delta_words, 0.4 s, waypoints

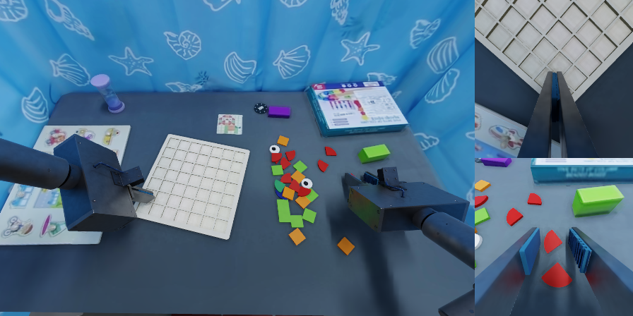R 285 448 203, -6 70 71, 100 0 8, 36. L -187 441 156, 28 95 16, 49 0 -87, 0. Camera 468, 1 87 50, 100 -1 0

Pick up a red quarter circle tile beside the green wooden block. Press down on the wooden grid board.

R right 2 down 2 cw 1 open 1 L left 2 down 4 tipaway 0
